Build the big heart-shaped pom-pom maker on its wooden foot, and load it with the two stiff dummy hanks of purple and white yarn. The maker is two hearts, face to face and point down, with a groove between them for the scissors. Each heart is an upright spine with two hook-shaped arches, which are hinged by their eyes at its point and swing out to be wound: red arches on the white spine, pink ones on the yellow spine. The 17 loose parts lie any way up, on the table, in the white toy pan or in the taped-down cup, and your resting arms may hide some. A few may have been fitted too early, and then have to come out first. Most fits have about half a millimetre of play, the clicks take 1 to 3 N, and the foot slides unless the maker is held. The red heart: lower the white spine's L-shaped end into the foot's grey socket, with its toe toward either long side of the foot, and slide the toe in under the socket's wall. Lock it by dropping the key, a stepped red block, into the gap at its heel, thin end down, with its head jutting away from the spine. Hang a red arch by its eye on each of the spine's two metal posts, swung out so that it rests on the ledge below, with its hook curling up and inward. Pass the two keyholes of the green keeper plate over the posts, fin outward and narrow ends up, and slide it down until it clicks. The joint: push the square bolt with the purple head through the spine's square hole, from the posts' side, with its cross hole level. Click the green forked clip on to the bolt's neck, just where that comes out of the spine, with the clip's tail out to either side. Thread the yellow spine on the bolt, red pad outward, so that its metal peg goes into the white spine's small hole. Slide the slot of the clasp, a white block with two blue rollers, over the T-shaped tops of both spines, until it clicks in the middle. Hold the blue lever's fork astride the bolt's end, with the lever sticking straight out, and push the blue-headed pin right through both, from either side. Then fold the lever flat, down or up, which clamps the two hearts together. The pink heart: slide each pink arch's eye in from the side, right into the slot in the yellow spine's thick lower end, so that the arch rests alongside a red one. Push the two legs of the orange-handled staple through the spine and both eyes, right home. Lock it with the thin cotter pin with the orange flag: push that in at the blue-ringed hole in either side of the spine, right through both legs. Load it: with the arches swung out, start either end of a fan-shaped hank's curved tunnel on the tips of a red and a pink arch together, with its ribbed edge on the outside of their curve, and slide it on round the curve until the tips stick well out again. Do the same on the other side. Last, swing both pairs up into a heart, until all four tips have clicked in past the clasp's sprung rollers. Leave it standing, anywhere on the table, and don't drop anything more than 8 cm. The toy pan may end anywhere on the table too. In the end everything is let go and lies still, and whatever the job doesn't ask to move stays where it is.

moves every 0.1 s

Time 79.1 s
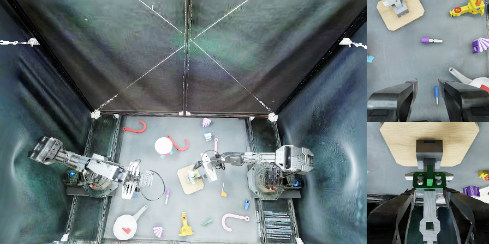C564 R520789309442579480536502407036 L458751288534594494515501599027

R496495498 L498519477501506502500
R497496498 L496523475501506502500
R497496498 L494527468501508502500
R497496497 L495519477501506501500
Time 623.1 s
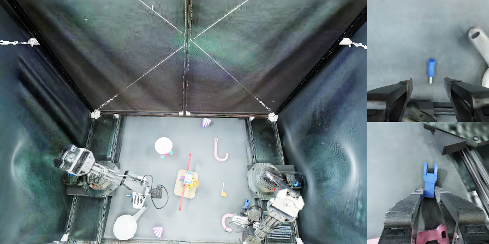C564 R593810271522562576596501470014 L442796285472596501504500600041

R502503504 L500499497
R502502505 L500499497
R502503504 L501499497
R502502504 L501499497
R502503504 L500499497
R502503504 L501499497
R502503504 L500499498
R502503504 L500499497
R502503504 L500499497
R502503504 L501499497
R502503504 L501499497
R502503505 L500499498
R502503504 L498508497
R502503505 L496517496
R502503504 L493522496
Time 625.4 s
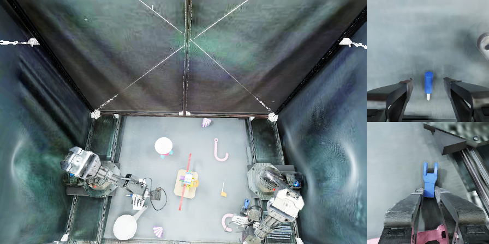C564 R593810272523562576596501470014 L439808284473596501505501600041

R502503504 L494508499
R502503505 L494506499
R502503504 L495503499
R502503504 L495502499
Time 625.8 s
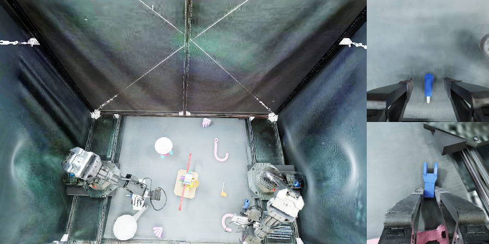C564 R593810272523562576596501470014 L439810284473596501505501600041

R502503504 L495502499
R502503504 L496502499
R502503504 L495502499
R502503504 L495501499
R502503504 L495501500
R502503504 L495501499
R502503504 L496501499
R502503504 L496501499
R502503504 L496501499
R502503504 L495501499
R502503504 L496501499
R502503504 L494502500
R502503504 L492503501
R502503504 L493502500
R502503504 L495501499
R502503504 L496500499
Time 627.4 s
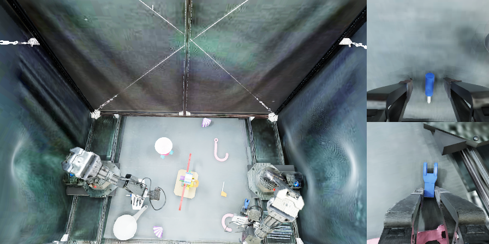C564 R593810272523562576596501470014 L438810284472596501505500600041

R502503504 L496501499
R502503504 L497500499
R502503504 L496500499
R502503504 L496500499
R502503504 L496500499
R502503504 L496500499
R502502504 L496500499
R502503504 L496500499
R502503504 L496500499
R502503504 L496501500
R502503504 L497501500500501501460
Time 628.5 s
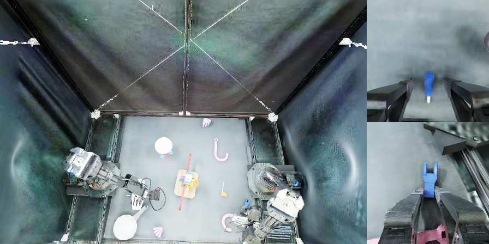C564 R593810272523562576596501470014 L438810284472596501505500600034

R502503504 L498500500500501501460
R502503504 L498500500500501501473
R502503504 L498500500500501501490
R502503504 L499500500500501500490
R502503504 L498500500500501501490
R502503504
R502503504
R502503504
R502503504
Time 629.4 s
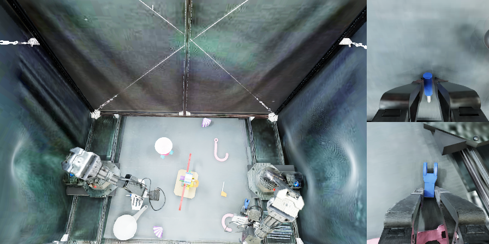C564 R593810272523562576596501470014 L437810284472596501506501600011

R502503504
R502503504
R502503504
R502503504
R502503504
R502503504
R502503504
R502503504
R502503504
R502503504
R502503504
R502488504 L501485500
R502473504 L500470500
R497462501499498500490 L506455499500501498490
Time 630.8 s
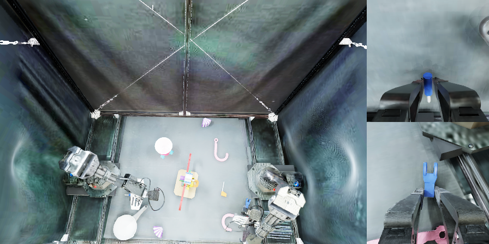C564 R593805272523561576595500470013 L436805284470595502507501600011

R492459500497497500490 L511449497499502497490
R483471504494493500490 L517452499500506494490
R475482507491490501490 L523457500500510491490
R475490508492491502490 L522466500500510491490
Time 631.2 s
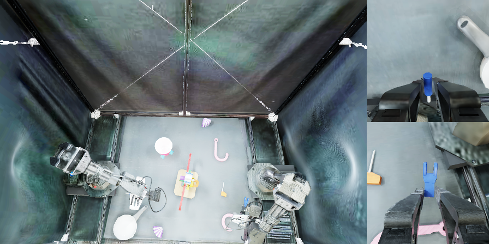C564 R588796273517568572598498479013 L441790284475597504515500599011

R472493511491488503490 L525470500500513490490
R467494514490485503490 L530471502500515489490
R463493515490483504490 L532471503501517487490
R462493516491482505490 L533473503501517486490
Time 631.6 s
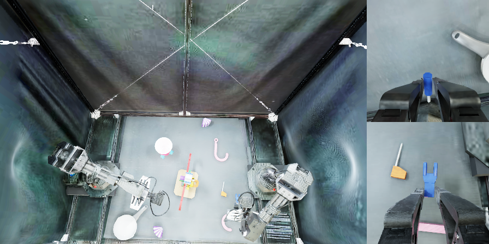C564 R576794277503577564600499497013 L450781285487599508534497594011

R463491516492481505490 L533474503502518486490
R463491516494480506490 L534476502503517486490
R464490517496480506490 L534476502504517486490
R465489516497479506490 L534476502504517486490
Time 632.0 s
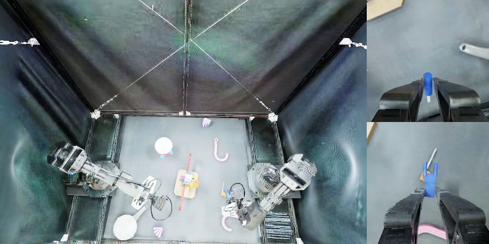C564 R564791282484582555598505521013 L461775286503599513554487583011

R467488516498479507490 L533477501504518486490
R468487516499479507490 L534477501505518486490
R470487516501479507490 L533476501505517486490
R471486515502479507490 L534476500506517486490
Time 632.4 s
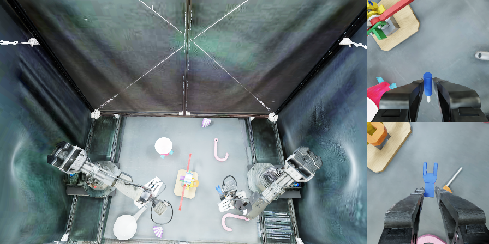C564 R553787287464581546588513545013 L471769287519597517569474568011

R474485514504479507490 L533477499506517487490
R475485514505479507490 L533477499507517487490
R478485513506479507490 L533479498508516487490
R479485513507480507490 L532480497508516487490
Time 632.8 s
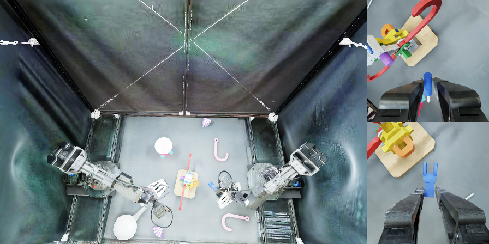C564 R545782291447576538573517566013 L481764287535591520577460549011

R481486512508480507490 L531481497509516488490
R483486510509480507490 L531481495509516488490
R485487509510480506490 L530482494509516488490
R487488508511480506490 L530484493509517488490
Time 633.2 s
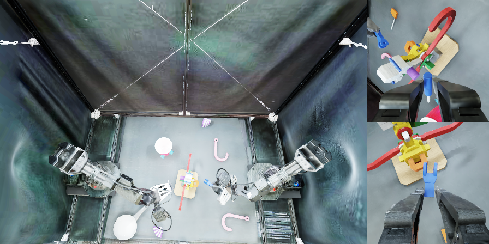C564 R540777295433568531554515583013 L490760286550584522580446526011

R489489507511481506490 L529486492510517489490
R491491506512481505490 L527488492510516489490
R493495504512481504490 L525494490510516489490
R495498503512481503490 L523498488510516490490
